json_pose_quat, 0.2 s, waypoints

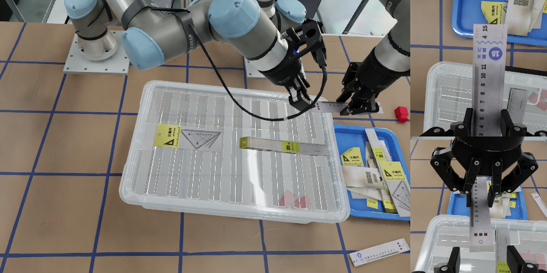R 479 289 343, 0 70 -71, 100 0 0, 56. L 479 399 306, -6 -1 -100, 100 1 -6, 34. Camera 870 7 830, -49 6 -87, 2 100 6
{"right": {"position": [0.479, 0.289, 0.343], "rotation": [0.269, -0.653, -0.655, -0.270], "gripper": 0.056}, "left": {"position": [0.479, 0.399, 0.306], "rotation": [0.020, -0.704, -0.710, 0.025], "gripper": 0.034}}

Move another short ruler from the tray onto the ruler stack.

{"left": {"position": [0.480, 0.396, 0.306], "rotation": [0.021, -0.703, -0.710, 0.025], "gripper": 0.023}}
